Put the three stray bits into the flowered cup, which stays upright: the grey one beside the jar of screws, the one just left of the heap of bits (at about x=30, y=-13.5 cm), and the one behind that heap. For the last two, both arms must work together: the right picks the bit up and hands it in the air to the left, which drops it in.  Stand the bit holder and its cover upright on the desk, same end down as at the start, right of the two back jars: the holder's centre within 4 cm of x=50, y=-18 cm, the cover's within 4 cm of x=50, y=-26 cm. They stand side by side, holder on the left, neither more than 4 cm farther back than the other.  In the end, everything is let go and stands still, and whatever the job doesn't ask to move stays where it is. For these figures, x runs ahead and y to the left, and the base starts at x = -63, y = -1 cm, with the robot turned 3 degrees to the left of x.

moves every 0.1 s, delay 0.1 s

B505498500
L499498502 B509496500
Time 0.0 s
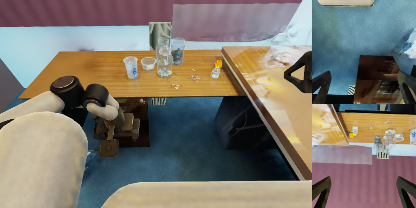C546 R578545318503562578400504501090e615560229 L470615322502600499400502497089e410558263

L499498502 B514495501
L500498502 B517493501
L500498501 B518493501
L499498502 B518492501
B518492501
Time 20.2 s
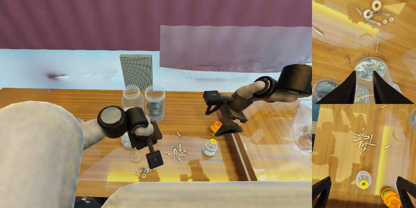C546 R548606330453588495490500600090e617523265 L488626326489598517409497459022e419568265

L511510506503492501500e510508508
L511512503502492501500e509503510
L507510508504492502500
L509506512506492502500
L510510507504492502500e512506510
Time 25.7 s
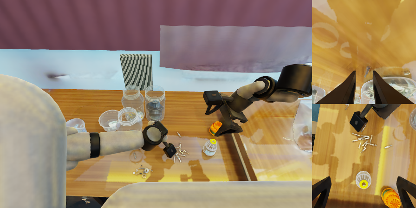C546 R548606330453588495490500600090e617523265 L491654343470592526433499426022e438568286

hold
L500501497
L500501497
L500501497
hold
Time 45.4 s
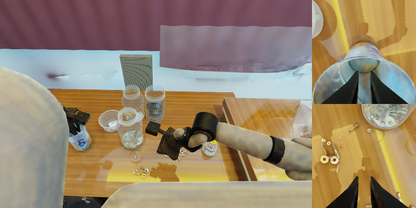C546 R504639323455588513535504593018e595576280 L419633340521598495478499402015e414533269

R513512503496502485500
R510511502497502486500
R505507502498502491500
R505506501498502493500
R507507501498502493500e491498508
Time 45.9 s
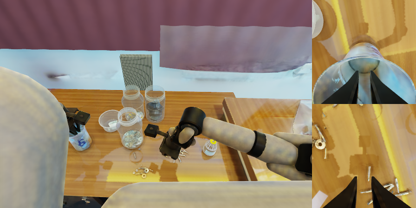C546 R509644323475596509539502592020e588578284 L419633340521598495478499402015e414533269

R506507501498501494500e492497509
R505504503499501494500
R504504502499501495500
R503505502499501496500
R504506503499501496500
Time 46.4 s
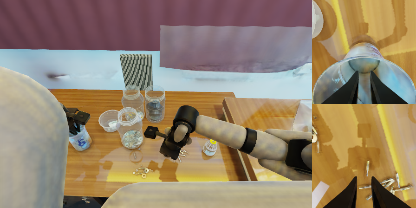C546 R511646323484599506540501592020e584578287 L419633340521598495478499402015e414533269

R503505502500501496500
R502501503
R501500502e500497503
R502501502
R502501501
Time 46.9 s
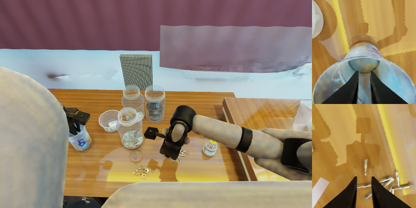C546 R512647323488599505541500591020e583578287 L419633340521598495478499402015e414533269

R501501502
hold
hold
hold
hold
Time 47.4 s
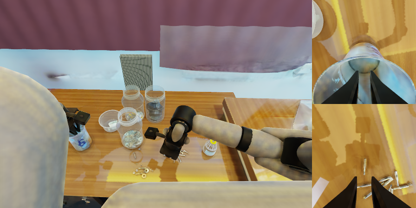C546 R513648324488599506541500591020e583578287 L419633340521598495478499402015e414533269

R500503500500501500500
R500506500499502501500
R499509500499503501500
R499510500
R498509500499502500500
R499505501
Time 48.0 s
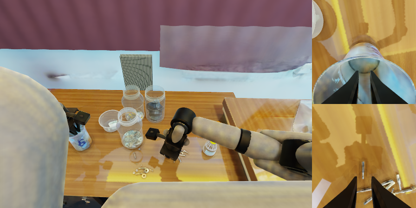C546 R513652324488599505544501590020e582579287 L419633340521598495478499402015e414533269

R498505500
R499506501
R499506500500501500500
R498505499
R497504498
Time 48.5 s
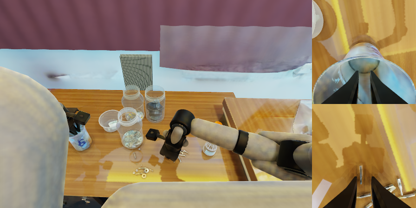C546 R513654325488599505545501589020e581580287 L419633340521598495478499402015e414533269

R498502500
R499501501
R499501501
R498501501
R499501501
R499502501
R499501501
R499501501
R499501501
R498501501
R498501501
R499501501
R499501501
R498500501
R498498501
R498499501
R498499500
R499501500
R499503500
R499503500
R499502501
R499502501500500500494
R499502501500500500494
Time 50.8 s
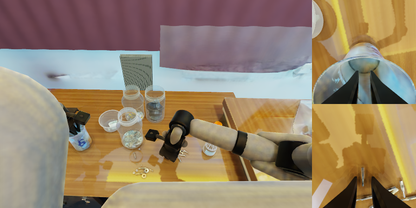C546 R513654325488599505545501589017e581581287 L419633340521598495478499402015e414533269

R499502500501500500491
R498502499500500501493
R498502497499500501495
R499502497499500500495
R499501496
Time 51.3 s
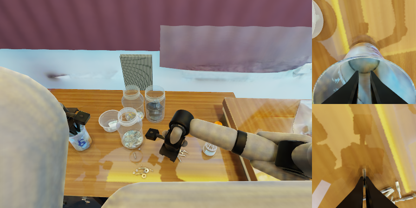C546 R513654326489599507546499589003e581580287 L419633340521598495478499402015e414532268

R499502496
R499502496
R499502496499500501504
R499501496
R499501497
R498501497
R497501497
R497501496
R498501497
R498501497
R498501496
R498501496
R498501497
R498501497
R499501496
R499502496 L495479501e498488495
R498501497 L486439503e497467485
R497501497 L482424503e497460480
R498501496 L483447508504500502500e498473486
R499501497 L495484501
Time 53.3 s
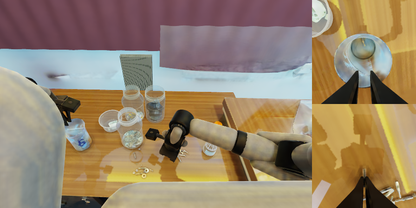C546 R513654326489599507546499589003e581581287 L413610343520598498479502402015e413524265

R498501497 L504506494
R497501496 L504504496
R498501496 L503500500
R498501496 L503499499
R498501497 L502499500
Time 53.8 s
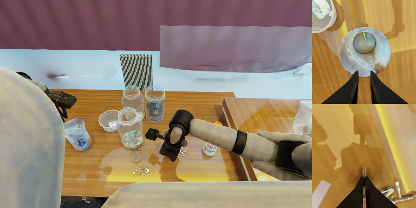C546 R513654326489599507546499589003e581581287 L414612341520598496478501402015e413523264

R498501497
R498501496
R498501496
R498501496
R498501497
R498501497
R498501497
R498496496
R499490496
R497481496500498504500
R497473501503497506500
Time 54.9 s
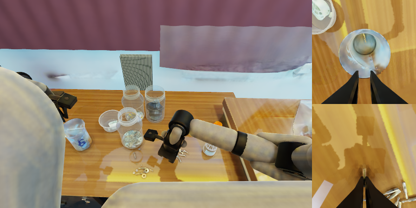C546 R510651323484599505544503590003e582580286 L414612341520598496478501403015e413523264

R493473502504496509500
R486474501505494513500
R484475500505493515500
R485477498505493514500
R484476501505493514500
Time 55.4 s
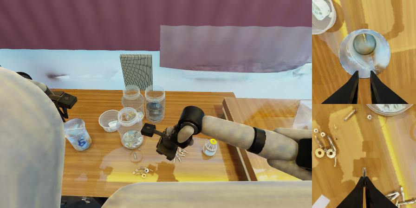C546 R502639322461592509535506594003e590575285 L414612341520598496478501403015e413523264

R480474499505493515500
R479473500505493515500
R478474498505493514500
R478473498506493514500
R477473498505492515500
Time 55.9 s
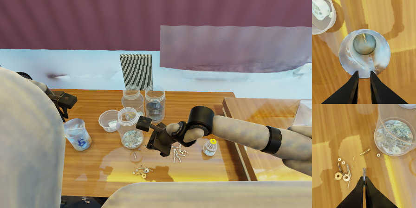C546 R489626321436576510522506597003e595571284 L414612341520598496478501403015e413523264

R477473497505492515500
R477473498505493515500
R476472497505493515500
R477474497504494514500
R483479499504496510500
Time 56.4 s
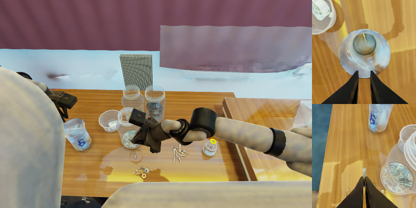C546 R477614320417556505508503600003e596571283 L414612341520598496478501403015e413523264

R488485500503497507500
R494492501502498503500
R498495502
R501497502
R501498502
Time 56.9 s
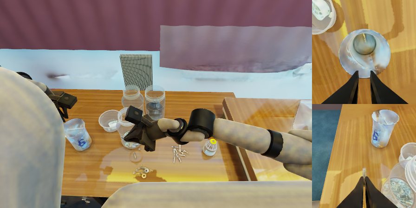C546 R474610319414550504505501600003e595573282 L414612341520598496478501403015e413523264

R501498502
R501498503
R501498502
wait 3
L507502497499500498500e500500499
L525504489498500491500e499500496
L548505478497500481500e498499492
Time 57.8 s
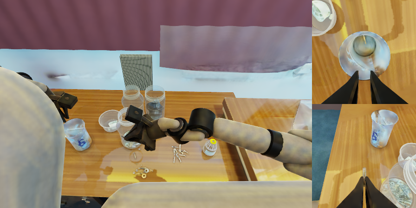C546 R474610319414550504505501600003e595573282 L419613340526596495478501403015e413523263

L564504468496499474500e497499489
L570498464495496470500e497499487
L571488466495494467500e497499487
L564480470494491468500e498498488
L551478476494490473500e498497489
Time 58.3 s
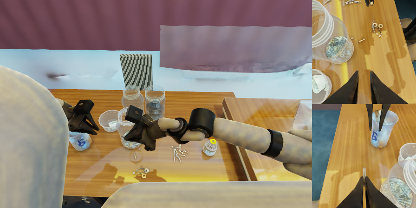C546 R474610319414550504505501600003e595573282 L455609323574567491486502401015e412522258

L536479485496491479500e499498491
L520486493498493487500e499499494
L506495498499496495500e500499497
hold
hold
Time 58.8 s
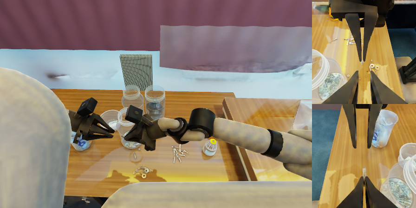C546 R474610319414550504505501600003e595573282 L466603318587550495495499400015e411522255

hold
hold
hold
hold
hold
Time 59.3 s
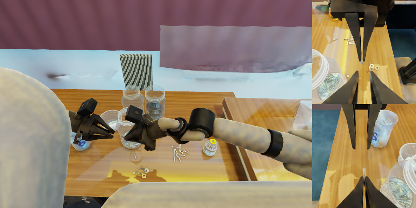C546 R474610319414550504505501600003e595573282 L466603319587550496495500400015e411522256

L507505501e500503503
L521513501e500510508
L527516499e500513510
L519509498e500508507
L506505497
L500502498
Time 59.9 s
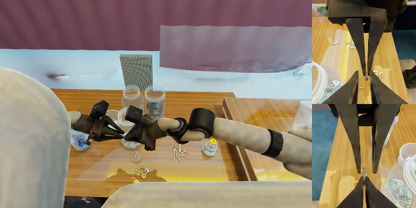C546 R474610319414550504505501600003e595573282 L474606320587549496495501400015e411525258

L499502499
L499502499
L499502499
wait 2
L499502499
L498504499
L498503500
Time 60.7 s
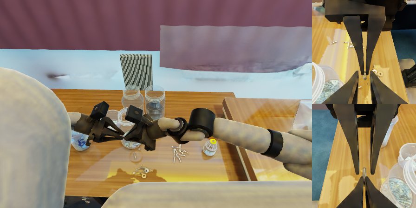C546 R474610319414550504505501600003e595573282 L473607320587550496495501400015e411525258

hold
L501500499500501500494
L502500499500501500494
L502499500500501499493
L502499500500500499495
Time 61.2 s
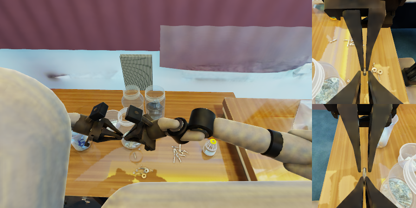C546 R474610319414550504505501600003e595573282 L472608320587550496495500400006e411525258

L500500500500500500495
hold
hold
hold
L500500500500500500504
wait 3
R500500500500500500518
R500500500500500500518
R500500500499500500512
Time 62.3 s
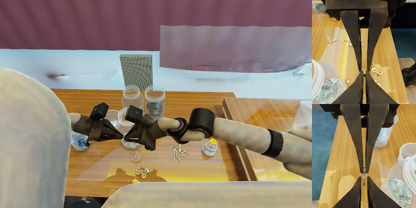C546 R474610319414550504505501600018e595573282 L473608319587550496495500400003e411525258

hold
hold
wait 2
R505497500
R510495500
R519497503499503498500
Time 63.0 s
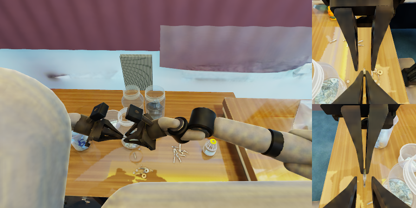C546 R475609319413550503505501600020e596572282 L473608319587550496495500400003e411525258

R526501506498506495500
R528509511497511493500
R529516516496514491500
R529520516495515490500e506492499
R527520514494515490500e504493500
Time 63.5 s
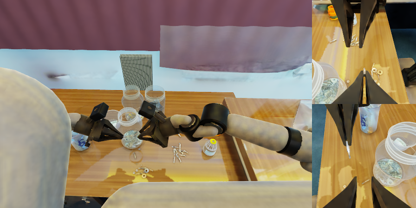C546 R488613324421559514523507597020e601568280 L473608319587550496495500400003e411525258

R528521515495515490500
R529521517495515490500
R529521518495516490500
R528523514494516490500
R527522513494515490500
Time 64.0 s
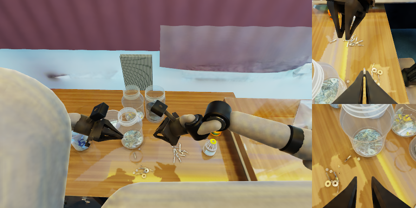C546 R503623332439574527549510586020e601569279 L473608319587550496495500400003e411525258

R526520514494515490500
R526520515494515490500
R525520514494515491500
R525521513495514491500e468560474
R523523509494514491500
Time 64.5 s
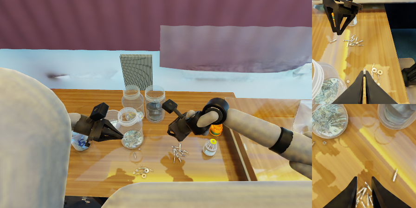C546 R519632343463586534572504569020e595579277 L473608319587550496495500400003e411525258

R516526501491514494500
R514520505493513494500e459533487
R514511511498510494500
R505511506498506497500
R507514505498505497500
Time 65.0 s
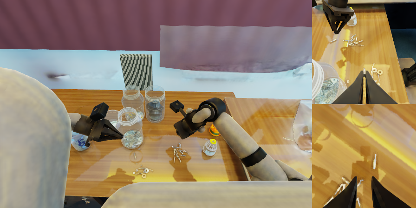C546 R525640345476592530584504555020e580597269 L473608319587550496495500400003e412525258

R510514506498505496500
R507510506499504496500e485507498
R505507505500503497500e485507497
R499507501
R499507501
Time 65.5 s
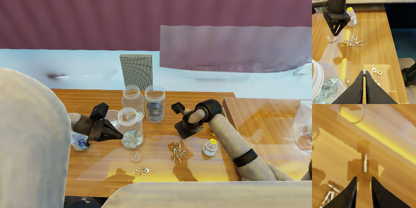C546 R528646348482594530587501550020e575599269 L473608319587550496495500400003e412525258

R500507502500501499500
R501507502e492503499
R499506503
R497505499
R498502499
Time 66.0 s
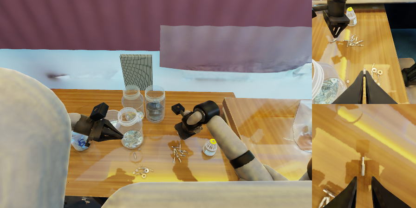C546 R529648349483594530587500549020e573600269 L473608319587550496495500400003e412525258

R498501499
R498501499
R498501499
R498501499
R498501499
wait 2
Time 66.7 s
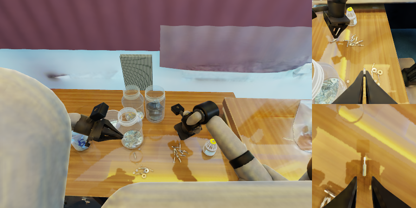C546 R528649349483594530587500549020e573600269 L473608319587550496495500400003e412525259

hold
L494503502501501503500e500499501
L477510509503505512500e501498503
L452516518506509523500e502495506
L430513531508510531500e504492509
L414506539508509536500e505490510
L407496542507506537500e505490511
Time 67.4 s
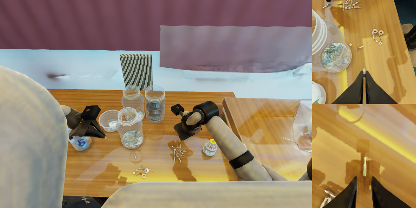C546 R528649349483594530587500549020e573600269 L445616328557582491480503402003e413523261

L412485538506503533500e505490509
L428480529504501526500e504491507
L456484518502500516500e503494505
L485493508501500507500e502498503
L499499503
